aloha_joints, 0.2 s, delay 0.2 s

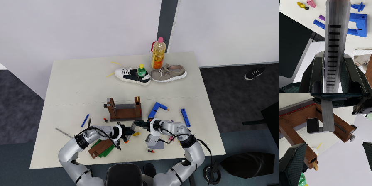R joints -70 -73 28 -6 5 -44 66, 281 -63 265, 35 65 -67, -11 74 66, 68. L joints -82 62 -59 -13 62 -51 -6, 267 -21 183, 18 -76 -62, 79 48 -37, 16. Camera 36 -40 1035, 47 -3 -88, -5 -100 1
[-1.428, 1.076, -1.034, -0.231, 1.087, -0.888, -0.107, 0.20, -1.226, -1.276, 0.495, -0.096, 0.087, -0.773, 1.158, 0.83]

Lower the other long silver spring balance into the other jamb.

[-1.424, 1.074, -1.032, -0.231, 1.085, -0.886, -0.107, 0.00, -1.139, -1.296, 0.445, -0.136, -0.029, -0.840, 1.070, 0.85]
